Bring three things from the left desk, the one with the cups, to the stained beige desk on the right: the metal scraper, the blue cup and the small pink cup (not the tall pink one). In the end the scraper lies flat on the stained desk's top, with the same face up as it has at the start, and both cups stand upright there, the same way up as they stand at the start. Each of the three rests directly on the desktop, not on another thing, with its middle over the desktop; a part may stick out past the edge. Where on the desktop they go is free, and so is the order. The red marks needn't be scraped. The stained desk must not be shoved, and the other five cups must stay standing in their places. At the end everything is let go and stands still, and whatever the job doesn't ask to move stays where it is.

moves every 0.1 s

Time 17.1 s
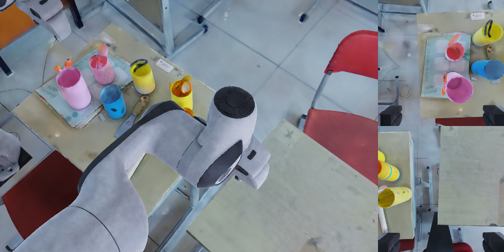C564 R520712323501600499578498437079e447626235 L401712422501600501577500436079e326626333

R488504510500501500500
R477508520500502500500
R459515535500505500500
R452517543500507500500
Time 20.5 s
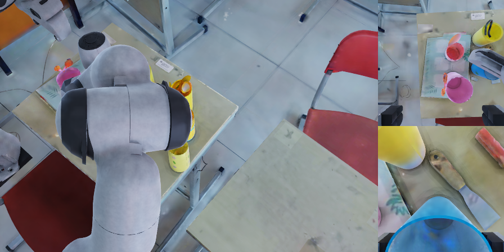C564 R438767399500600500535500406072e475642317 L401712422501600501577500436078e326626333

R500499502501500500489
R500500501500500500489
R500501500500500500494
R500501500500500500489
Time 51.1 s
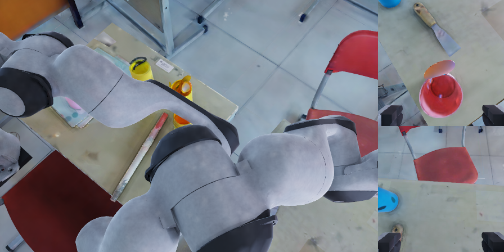C564 R610741325516596522580500440078e508632282 L529756308513599504527500404078e422664355

L499490501
L500494502
L500496502
L500496501
L500495501
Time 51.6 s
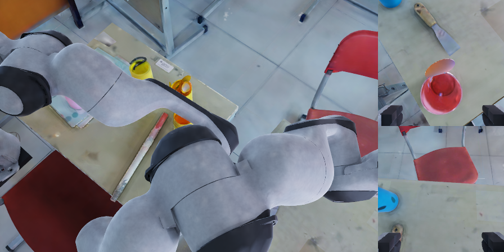C564 R610741325516596522580500440078e508632282 L529755308513599504527500404078e421663355

L501495501
L500496501
hold
hold
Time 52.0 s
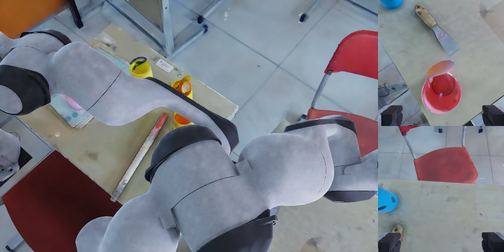C564 R610741325516596522580500440078e508632282 L529754309513599504527500404078e421663356

hold
hold
hold
hold
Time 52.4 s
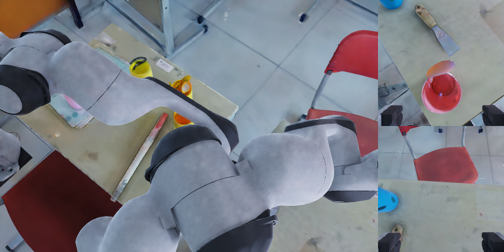C564 R610741325516596522580500440078e508632282 L529754309513599504527500404078e421663356

hold
hold
hold
hold
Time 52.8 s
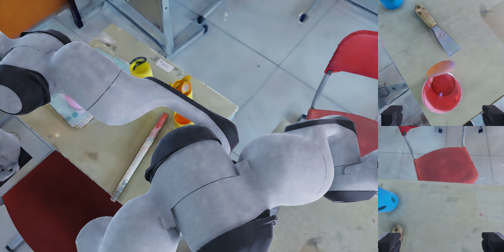C564 R610741325516596522580500440078e508632282 L529754309513599504527500404078e421663356

hold
hold
hold
hold
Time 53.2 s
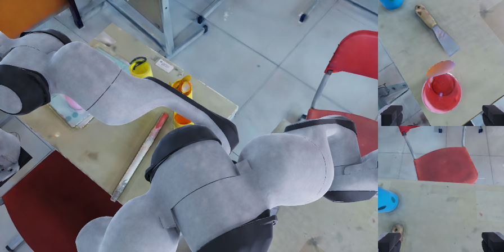C564 R610741325516596522580500440078e508632282 L529754309513599504527500404078e421663356

done
